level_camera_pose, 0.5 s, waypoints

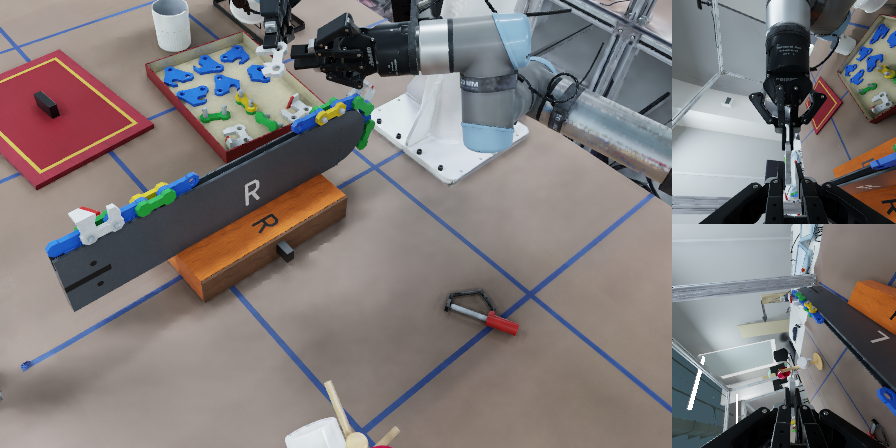R -61 562 852, -6 21 -98, 24 95 19, 8. L -15 558 819, -97 23 11, 24 95 20, 19. Camera 904, 5 75 66, 100 -7 0
R485641463494521402524595519008 L496640455403523511524595520019

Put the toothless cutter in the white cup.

R468655473493543410475587543000 L497639455403522511524595520019
